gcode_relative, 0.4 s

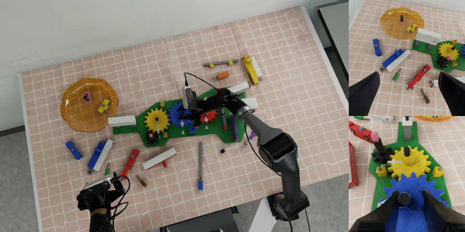R 448 -14 77, 11 71 -69, 99 -16 -1, 32. L 255 313 250, 71 -2 -70, 8 -99 11, 89. Camera 167 97 1180, 25 -7 -97, -27 -96 0

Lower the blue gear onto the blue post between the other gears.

T1 G91 G1 X-0.2 Y-0.1 Z-1.4 A0.0 B0.0 C0.0 S0.0
T2 G91 G1 X0.0 Y0.0 Z0.0 A0.0 B0.0 C0.0 S89.7
